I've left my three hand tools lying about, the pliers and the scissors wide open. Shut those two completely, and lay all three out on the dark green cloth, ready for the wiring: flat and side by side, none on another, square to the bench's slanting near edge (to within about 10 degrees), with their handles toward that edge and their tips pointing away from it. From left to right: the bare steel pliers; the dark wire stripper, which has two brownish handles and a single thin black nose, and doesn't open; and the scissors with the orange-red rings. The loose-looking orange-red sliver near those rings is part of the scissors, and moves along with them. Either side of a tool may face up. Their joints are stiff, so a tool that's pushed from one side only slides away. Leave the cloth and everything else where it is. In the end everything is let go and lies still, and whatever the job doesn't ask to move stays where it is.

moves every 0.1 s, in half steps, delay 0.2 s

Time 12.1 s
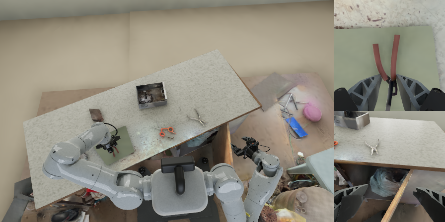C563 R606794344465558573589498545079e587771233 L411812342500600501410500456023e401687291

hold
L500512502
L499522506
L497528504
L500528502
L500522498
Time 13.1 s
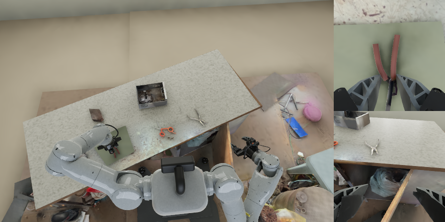C563 R606794344465558573589498545079e587771233 L411819342500600500410500456024e400690294

hold
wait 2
L498484500
L498468500
L500442502500500500525
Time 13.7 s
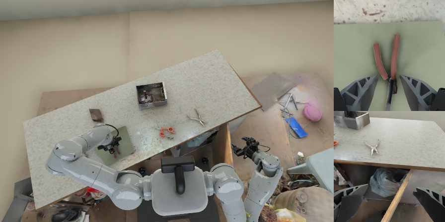C563 R606794344465558573589498545079e587771233 L411817342500600500410500456035e401688293

L500424500500500500525
L499450504502502500513
L500484502
hold
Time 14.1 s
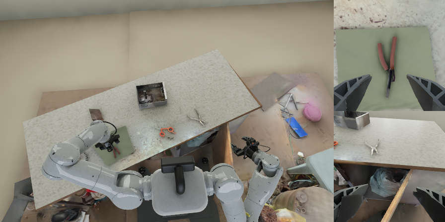C563 R606794344465558573589498545079e587771233 L411806343500600501410500456059e402683289

hold
hold
L501496508500498502500e506496509
L501486539504496509500e519488528
L506472580510494514500e537480552
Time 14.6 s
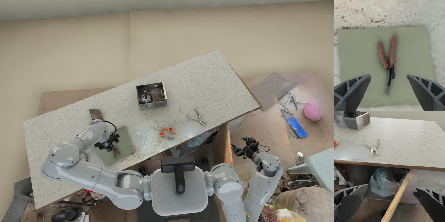C563 R606794344465558573589498545079e587771233 L411806342500600500410500456059e404682291

L531464609511496516500e555478575
L568466628513496517500e572482594
L623480630512498510500e590494606
L677502612509502504500e602512610
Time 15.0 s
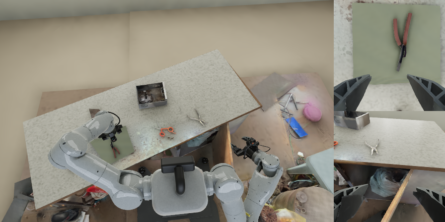C563 R606794344465558573589498545079e587771233 L421799366488599509414494450059e417679306

L722524577503502496500e609530605
L748540533494502489500e611544595
L749546493489502484500e604552578
L725544462485502483500e591552557
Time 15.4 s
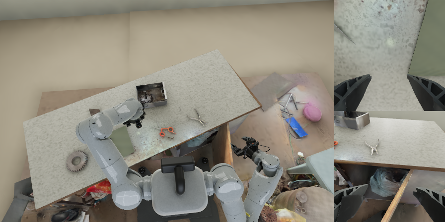C563 R606794344465558573589498545079e587771233 L459802380490599510414496449059e434682323

L676534449484500487500e570544539
L606520463489500492500e543528522
L543508486e515512507
L508500499
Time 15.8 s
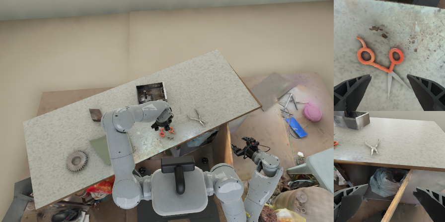C563 R606794344465558573589498545079e587771233 L496809371500600500414500450059e449690333

hold
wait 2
L502518498e503512505
L507552495e514532515
L510564490e517538517
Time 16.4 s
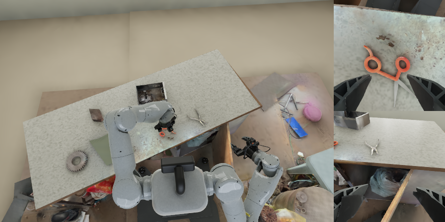C563 R606794344465558573589498545079e587771233 L497810372500600500414500449059e451693334

L504538491e508522510
L500510498
hold
hold
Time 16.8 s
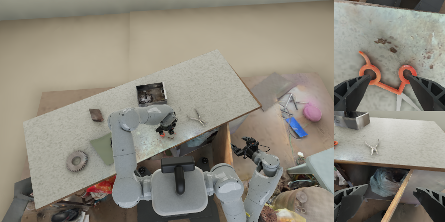C563 R606794344465558573589498545079e587771233 L498818370500600499414500449059e453697336

hold
L500502500
L498504500
L498506500
L500506500
L500504500
L500504500
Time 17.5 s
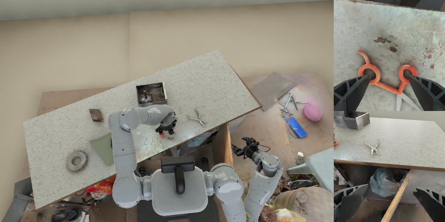C563 R606794344465558573589498545079e587771233 L498819370500600500414500449059e453697336

L500506500
L500508500e514494501
L500506500e516494499
hold
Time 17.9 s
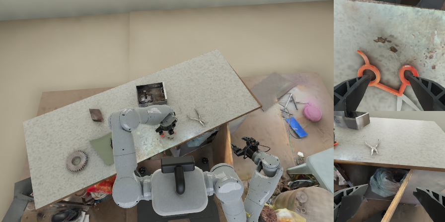C563 R606794344465558573589498545079e587771233 L498820370500600499414500449059e454698336

L500502502
L502504500
L500506498
L500506498
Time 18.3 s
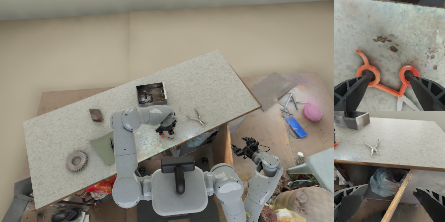C563 R606794344465558573589498545079e587771233 L498821371500600500414500449059e455698336

L500504498
L500504498e513494498
L500506500e514494499
L500500500
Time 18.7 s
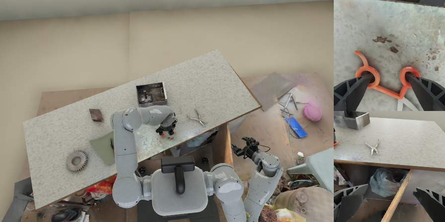C563 R606794344465558573589498545079e587771233 L498821370500600500414500449059e456698336

L500500500
L500498500
L500496498
hold
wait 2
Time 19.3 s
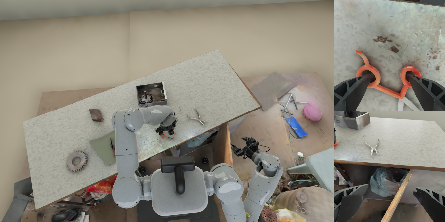C563 R606794344465558573589498545079e587771233 L498821371500600500414500449059e457697336

hold
L498498498
L499498496
L498498498500500498460
L500498500500500498460
L498500502500500500460
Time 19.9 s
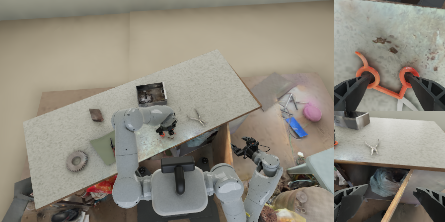C563 R606794344465558573589498545079e587771233 L498821370500600500414500449046e457696336

L500500500500500500473
L498502500500500500485
L498502500500500500485
L498502500500500500486
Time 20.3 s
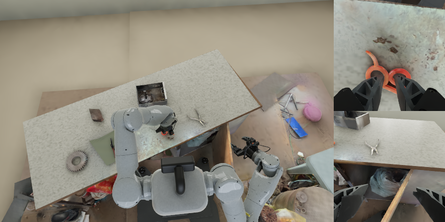C563 R606794344465558573589498545079e587771233 L498821370501600500414500449015e456696336

L498486500
L500470500
L502440502
L504420503
L505444505502546498490
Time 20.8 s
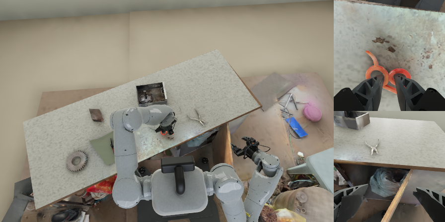C563 R606794344465558573589498545079e587771233 L497815369500600499414499449015e456693334

L505480505502594498490
L500498498500604502490
L498498498500602502490
L502496500500556500490
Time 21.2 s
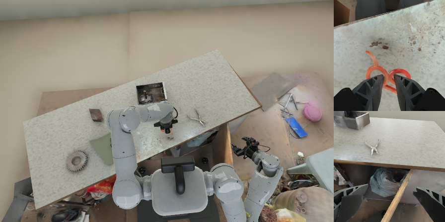C563 R606794344465558573589498545079e587771233 L498809370500600500400500503015e455688332

L504498501498512498490
L504498501
hold
hold
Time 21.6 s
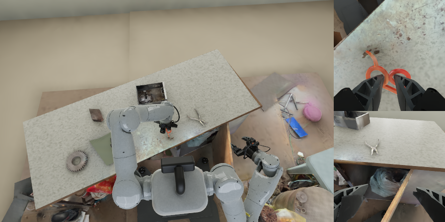C563 R606794344465558573589498545079e587771233 L497809370500600499404500528015e454687332

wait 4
L489498504502500500490e496498499
L461496511504500503490e481492494
L419492520505498507490e459488489
L384490522507498507490e437484480
L359488513507500507490e422482470
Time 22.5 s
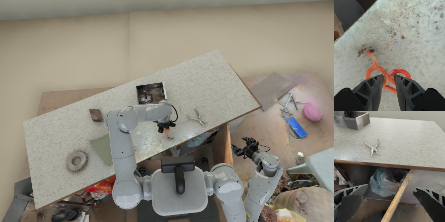C563 R606794344465558573589498545079e587771233 L490807372498600502404498528015e449686330

L344490496504500509490e412482460
L341494479501500506490e405486450
L349500458497500504490e401494441
L362506440498500502490e402500433
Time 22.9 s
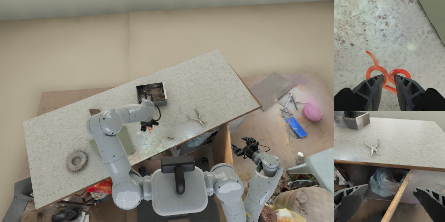C563 R606794344465558573589498545079e587771233 L459805373493600506405492529015e432683322

L388516425496502499490e409506431
L412522415492504497490e417514430
L436526415491504492490e427520432
L459526423494504491490e440522438
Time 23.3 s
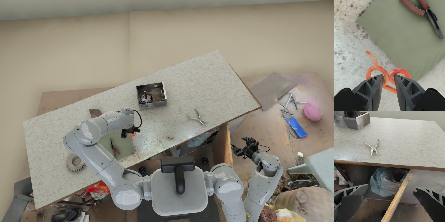C563 R606794344465558573589498545079e587771233 L433808358494600503406493533015e412685308

L478524433496504491490e453522447
L491518448495504493490e467518459
L498510469497502495490e482512476
L500504488e494504491
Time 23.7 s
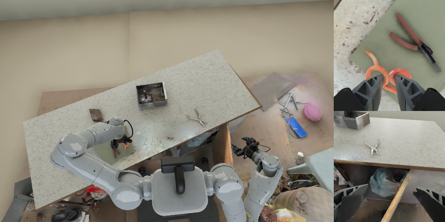C563 R606794344465558573589498545079e587771233 L428812346499600500407499536015e404688299

L499502496
hold
hold
hold
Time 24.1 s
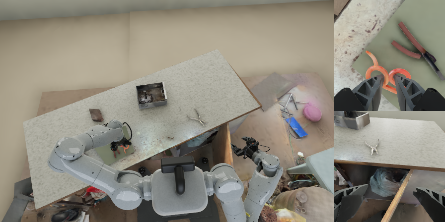C563 R606794344465558573589498545079e587771233 L428813345500600500407500536015e402690297

L500510502
L499520506
L497526504
L498526500e512504525
L500522498e512500523
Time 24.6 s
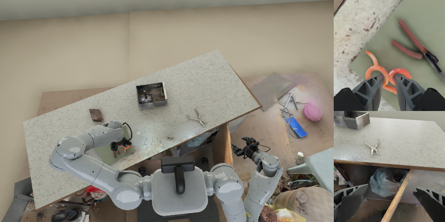C563 R606794344465558573589498545079e587771233 L428817346500600500407500536015e402691299

L496516497
L498510498500500500514
L500504500500500500506
hold
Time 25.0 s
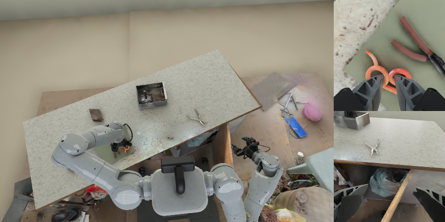C563 R606794344465558573589498545079e587771233 L428819345500600500407500536017e403691302

hold
hold
hold
hold
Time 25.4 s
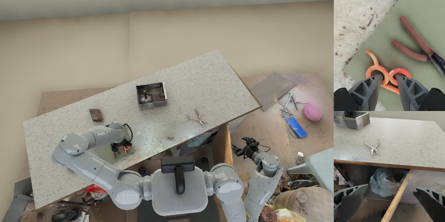C563 R606794344465558573589498545079e587771233 L428819345500600500407500536022e403691301

L500484500
L500468500
L500432502500502500539
L500404500500500500539
L501434508504500501525e515452472
L501478506504500501506e515474497
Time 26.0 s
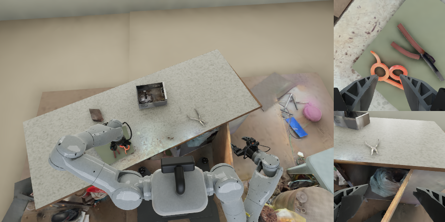C563 R606794344465558573589498545079e587771233 L428806345500600499407500536057e404685297

L499500496
hold
hold
hold
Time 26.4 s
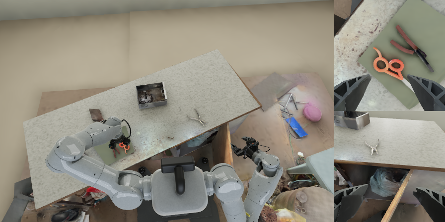C563 R606794344465558573589498545079e588771233 L428804345500600500407500536060e405682295

R500500502e502500500
R499498506500498500500e510496502
R496494509500494502500e522492504
R497494516498492502500e533486506
R496492520498492502500e543482510
R492490523498490502500e550476513
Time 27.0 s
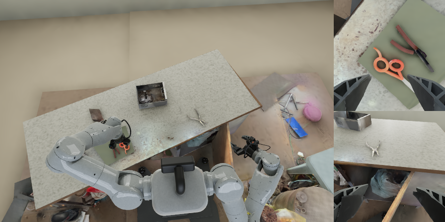C563 R606792347461558572587499549079e593768235 L428804345500600500407500536060e405682295

R489492526496486501500e560470517
R488492530493484503500e567464524
R486492532491486502500e572458531
R484494534489484502500e572450538
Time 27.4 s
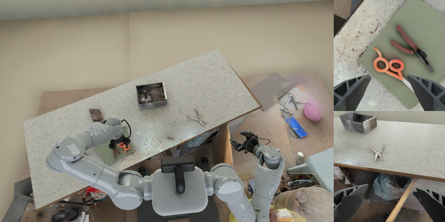C563 R604790352454558567583501556079e603763238 L428804345500600500407500536060e405682295

R480496533487482502500e573444546
R479500535484484501500e572438554
R475504536482486501500e568430563
R475508536480486498500e562426570
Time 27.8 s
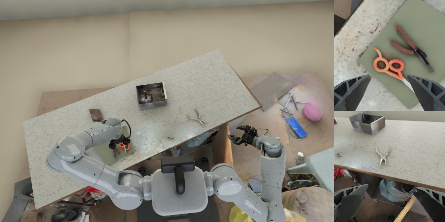C563 R598788360444563555575510565079e619750249 L428804345500600500407500536060e405682295

R474512534476486498500e556422581
R474514534474486495500e547418590
R474518534475488493500e535416596
R474522534473490491500e522416602
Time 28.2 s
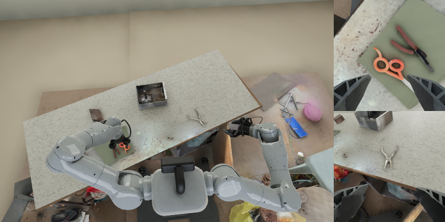C563 R593789367441569541570519569079e628737264 L428804345500600500407500536060e405682295

R474528532472492487500e509418605
R474528534474494485500e496420609
R474530532475494483500e482424611
R474534532475496479500e469428614
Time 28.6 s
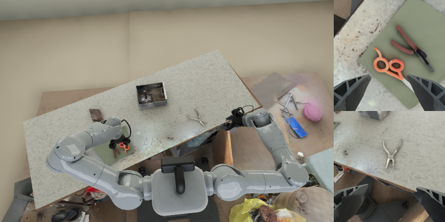C563 R587792375444579525568527569079e631720285 L428804345500600500407500536060e405682295

R475530534478496478500e455432612
R471526535480496476500e443440610
R472530533480498474500e432450604
R470528533484496475500e424456596
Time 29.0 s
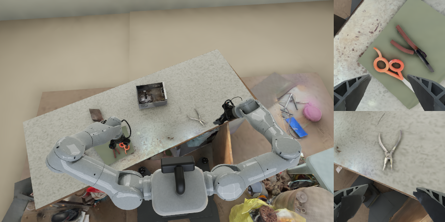C563 R581798382455589510570528565079e623706307 L428804345500600500407500536060e405682295

R468528533489496474500e417464588
R465526534491496474500e412472580
R461524534493496474500e407478573
R460522531494496475500e407484562
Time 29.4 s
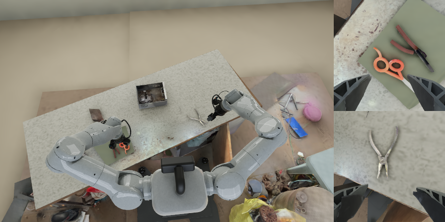C563 R572803391473596500574521564079e604698327 L428804345500600500407500536060e405682295

R457520527496494477500e409490553
R455518526500494480500e411494543
R455516524501496482500e416498536
R456514520501496484500e422502528
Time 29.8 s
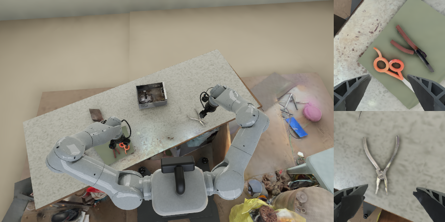C563 R563806396486599498575512565079e589696336 L428804345500600500407500536060e405682295

R458512517501494484500e429504524
R461512515501494486500e436506517
R465510512502496490500e447506513
R474508507501496492500e460504507
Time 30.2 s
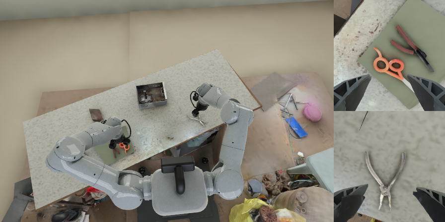C563 R554808400496600499574504567079e574696341 L428804345500600500407500536060e405682295

R481504505501496494500e471502505
R487504504e483502503
R498502502e494502501
hold
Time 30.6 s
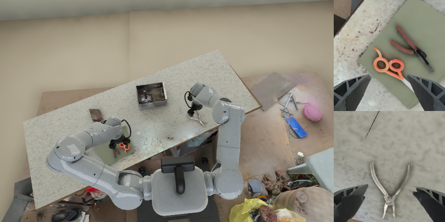C563 R549809401499600500572501569079e568697343 L428804345500600500407500536060e405682295

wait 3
R503520496e508512503
R508552489e523536508
R509562483500502500500e529542507
R503536486e515524505
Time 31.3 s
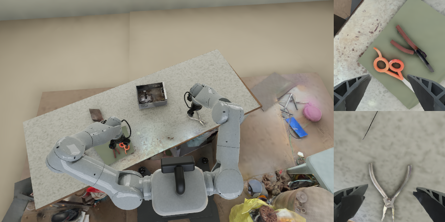C563 R551814401501600501572499569079e568698343 L428804345500600500407500536060e405682295

R495510493
hold
hold
hold
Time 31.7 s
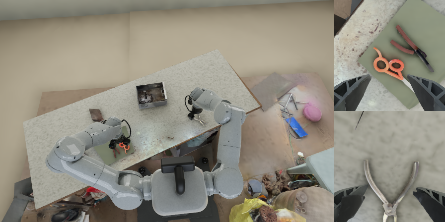C563 R551818399500600500573500568079e571702344 L428804345500600500407500536060e405682295

R498504502
R498506500
R500508500
R498506500e481498503
R498506500e477498502
R504504503
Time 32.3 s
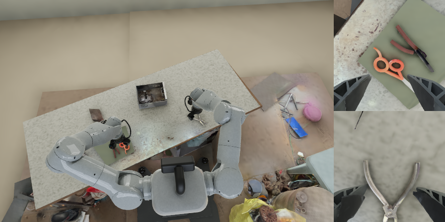C563 R550820399499600500573500568079e570703344 L428804345500600500407500536060e405682295

R504506503
R502506500
R502508500
R502508500e483502503
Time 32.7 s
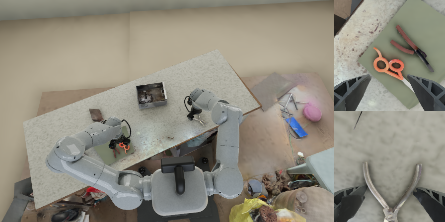C563 R551821399500600500573500568079e567703345 L428804345500600500407500536060e405682295

R500500500
R500500500500500500500
R500500500
hold
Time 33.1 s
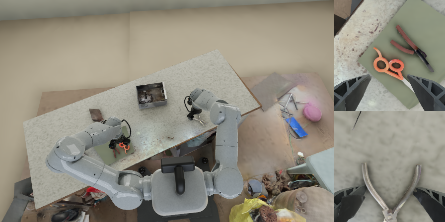C563 R551821400500600500573500568079e566702345 L428804345500600500407500536060e405682295

hold
R502498498
R505496497
R504496499498498500460
R502498500500498500460
R502500500500500498460
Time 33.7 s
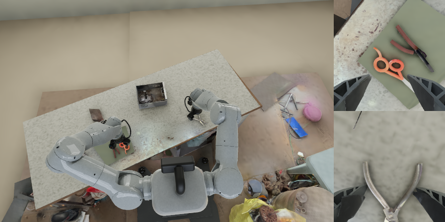C563 R551820399499600500573501569056e566702345 L428804345500600500407500536060e405682295

R500500498500500498460
R500500500500500500464
R500500500500500500464
R500500502500500500464
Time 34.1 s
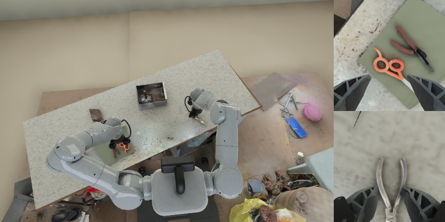C563 R551820399500600500573500569036e566702345 L428804345500600500407500536060e405682295

R502484502
R500468500
R500438502
R502420502
